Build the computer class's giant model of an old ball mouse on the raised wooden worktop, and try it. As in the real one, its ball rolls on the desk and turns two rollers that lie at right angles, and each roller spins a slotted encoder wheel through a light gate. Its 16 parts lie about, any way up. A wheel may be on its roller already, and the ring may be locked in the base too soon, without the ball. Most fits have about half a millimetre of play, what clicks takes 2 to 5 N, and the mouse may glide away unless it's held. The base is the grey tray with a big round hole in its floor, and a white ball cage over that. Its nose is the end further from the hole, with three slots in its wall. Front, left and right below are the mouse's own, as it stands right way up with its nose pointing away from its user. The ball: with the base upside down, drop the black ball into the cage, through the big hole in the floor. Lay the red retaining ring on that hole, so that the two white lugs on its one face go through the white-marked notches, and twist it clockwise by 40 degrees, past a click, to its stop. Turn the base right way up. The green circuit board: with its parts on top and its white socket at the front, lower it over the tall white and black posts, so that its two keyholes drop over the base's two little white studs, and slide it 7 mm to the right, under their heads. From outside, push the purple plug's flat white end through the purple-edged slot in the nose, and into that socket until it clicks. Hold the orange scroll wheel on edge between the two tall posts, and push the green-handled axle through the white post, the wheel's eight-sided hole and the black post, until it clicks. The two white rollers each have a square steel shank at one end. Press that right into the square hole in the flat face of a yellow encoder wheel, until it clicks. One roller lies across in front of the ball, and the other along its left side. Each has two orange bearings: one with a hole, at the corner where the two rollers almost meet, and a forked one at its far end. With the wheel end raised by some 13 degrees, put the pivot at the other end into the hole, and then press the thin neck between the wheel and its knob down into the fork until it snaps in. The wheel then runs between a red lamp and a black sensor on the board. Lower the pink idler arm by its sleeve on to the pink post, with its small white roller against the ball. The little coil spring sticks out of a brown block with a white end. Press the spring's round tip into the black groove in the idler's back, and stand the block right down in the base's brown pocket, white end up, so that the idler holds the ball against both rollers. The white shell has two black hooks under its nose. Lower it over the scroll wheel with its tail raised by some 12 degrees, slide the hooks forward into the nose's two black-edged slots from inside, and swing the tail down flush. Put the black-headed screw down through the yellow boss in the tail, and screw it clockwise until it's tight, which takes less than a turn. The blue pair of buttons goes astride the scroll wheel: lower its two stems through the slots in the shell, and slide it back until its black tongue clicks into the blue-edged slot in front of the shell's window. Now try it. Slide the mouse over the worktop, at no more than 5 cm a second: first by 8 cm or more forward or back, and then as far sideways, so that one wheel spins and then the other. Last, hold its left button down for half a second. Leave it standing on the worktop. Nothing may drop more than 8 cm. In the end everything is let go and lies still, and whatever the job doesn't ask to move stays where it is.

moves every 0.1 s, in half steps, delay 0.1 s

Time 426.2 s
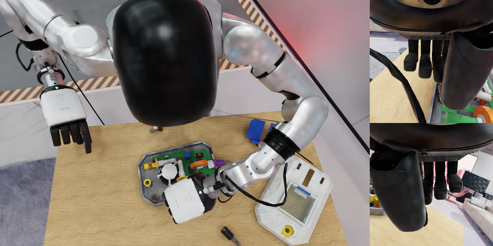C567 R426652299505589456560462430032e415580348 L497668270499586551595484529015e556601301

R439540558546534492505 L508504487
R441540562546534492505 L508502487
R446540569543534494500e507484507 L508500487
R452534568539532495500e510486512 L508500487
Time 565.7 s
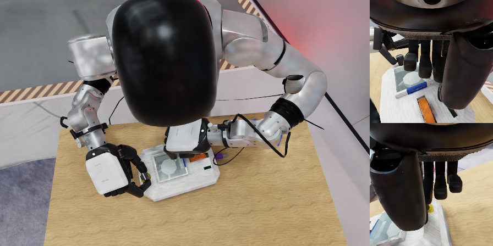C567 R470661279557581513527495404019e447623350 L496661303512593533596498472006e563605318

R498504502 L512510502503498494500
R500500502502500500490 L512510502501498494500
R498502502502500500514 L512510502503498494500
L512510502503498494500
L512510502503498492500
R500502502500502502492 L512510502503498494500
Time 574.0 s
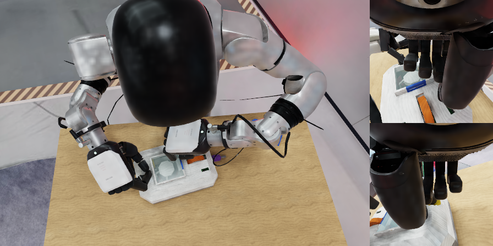C567 R471660282555582519535498406000e445622350 L496661302511594533596498474005e563605318

R484500484498512500500 L517512508503502492500
R486500484498512500500 L517512506503500492500
R484500486498512500500 L517510506503500492500
R487498490498508500500 L515510508503500492500
R491496495500506500500 L517512506503500492500
R492494497500504500500 L517512506503500492500
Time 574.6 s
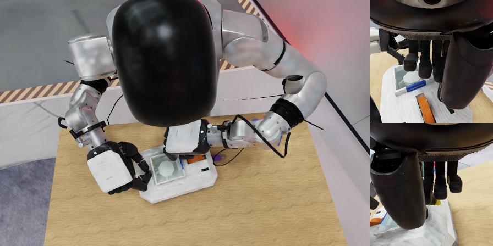C567 R471660282555581519535498406000e445622350 L496661302511594533596498473005e563605318

R496494501500502500500 L517512506503500492500
R496496499500502500520 L515510506503500492500
R496496497500502500520 L515510508503500492500
R496498497500504500514 L517512506503500492500
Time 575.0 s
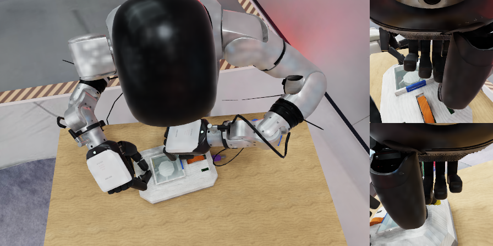C567 R471660283554582520536499407006e444622350 L496661302511594533596498473005e563605318

R497498495500504500506 L517512506503500492500
R497498495500504500505 L517512506503500492500
R497498495500504500505 L515510506503500492500
R497498495498504500505 L515510508503500492500
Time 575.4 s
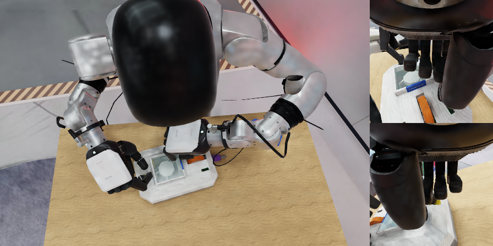C567 R471660283554582521536500407012e444622350 L496661302511594533596498474005e563605318

R499498496498504500529 L517512506503500492500
R499500496498502500529 L517512506503500492500
R498500498500502500517 L517512506503500492500
R505500505500496498506 L515510508503500492500
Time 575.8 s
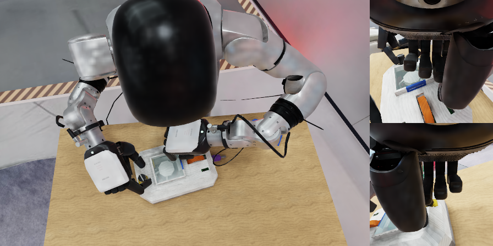C567 R469660282554582518533499405035e444622351 L496661302511594533596498474005e563605318

R507498505500496498505 L515510506503500492500
R507498505500496498505 L517512506503500492500
R506498503500498498505 L517512506503500492500
R504484501498498498505 L517512506503500492500
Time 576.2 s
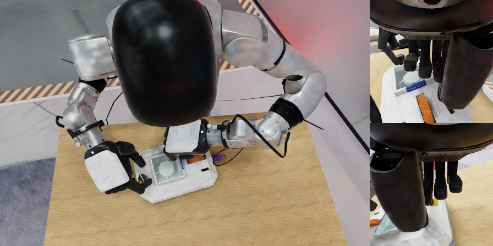C567 R470660282554582519534499406036e444622351 L496661302511594533596498474005e563605318

R504468501 L515510508503500492500
R499464496498492500500 L515510508503500492500
R493470493500484500500 L517512506503500492500
R488484488500472500500 L517512506503502492500
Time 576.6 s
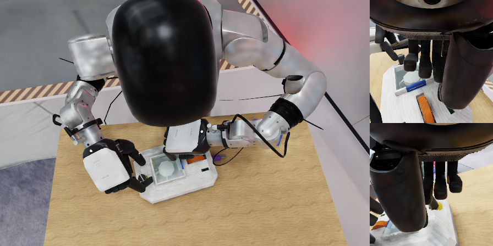C567 R470655282554582521538498407036e441622349 L496661302512594533596497474005e563605318

R488492484500464498500 L517512506503500492500
R488500488500476498500 L515510508503500492500
R489500490500478498496 L515510506503500492500
R491498491500476498500 L515510506503500492500
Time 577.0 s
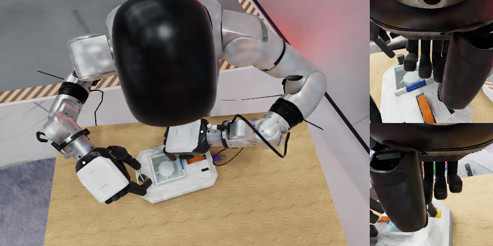C567 R469654280549582530554498416036e431623340 L496661302512594533596497473005e563605318

R488498488500474500500 L515512506503500494500
R489498490500470498500 L517512506503500492500
R490498488501466496500 L515512506503500492500
R491498491498460498500 L515510508503500494500
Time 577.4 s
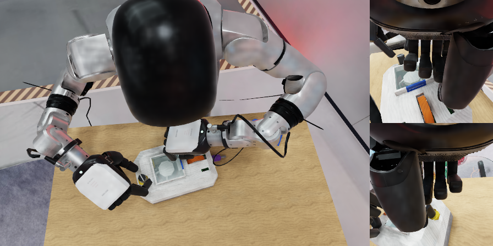C567 R468654279543582538569497428036e425622331 L496661302511594533596497474005e563605318

R495500495501460496500 L515510506503500494500
R496502497500458498500 L515510508503502494500
R497502495500458498500 L515510508503502492500
R496502497500458498500 L515510508503502492500
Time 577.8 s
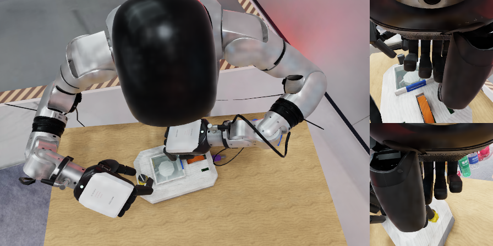C567 R468654278532582548586496449036e421620318 L496661302511594533597498474005e563605318

R494502497500460498500 L515510508503502492500
R494500497500476498500 L515512506503500492500
R494500497502490500500 L515512506503500492500
R495496493 L515512506503500492500
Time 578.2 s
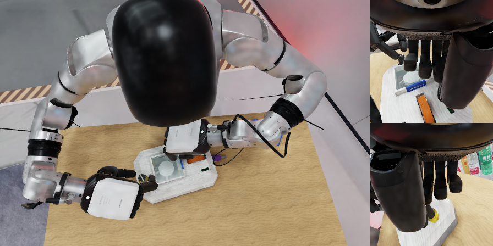C567 R468655279521581555595496469036e421618307 L496661303511594533596498474005e563605318

R494492487 L515512506503500492500
R494492483496506499500 L515512506503500492500
R496490483494506499500 L515512506503500492500
R496492485496504499500 L515510506503500492500
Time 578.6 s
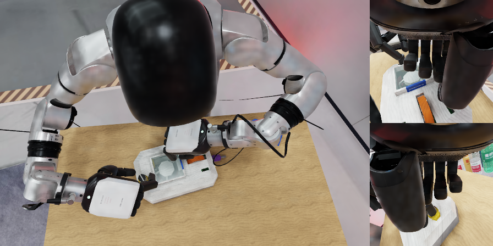C567 R468655279520581555595497470036e421618306 L496661303511594533596498474005e563605318

R497496492 L515510506503500492500
R499500496 L515512506503500492500
L515512506503502492500
L515512506503502492500
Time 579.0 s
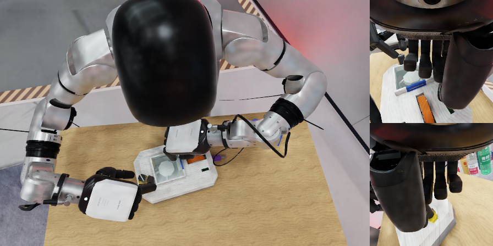C567 R467654278521581554595496468036e421617306 L496661303511594533596498474005e563605318

L515512506503500492500
L515512506503500492500
L515510506503500492500
R502506498498512498496 L515510506503500492500
R505514497498524498500 L515512506503500492500
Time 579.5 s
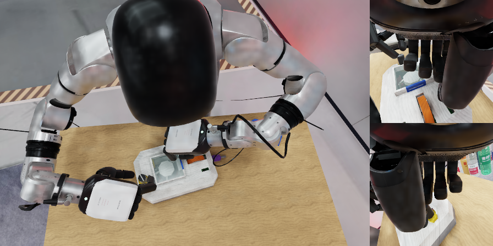C567 R467654278522581554595496468036e421618307 L496661303512594533596498473005e563605318

R505518495498522498500 L515512506503500492500
R502518488496514499500 L515512506503500492500
R499514492498506500500 L515510506503500492500
R498514498 L515512506503500492500
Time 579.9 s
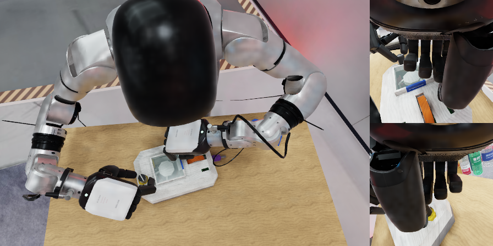C567 R468657278528581551591495458034e422620311 L496661303512594533596498473005e563605318

R500514498 L515512506501500492500
R502516498 L515512506501500492500
R502512500 L515510506503500494500
R502506500 L515510506503500494500
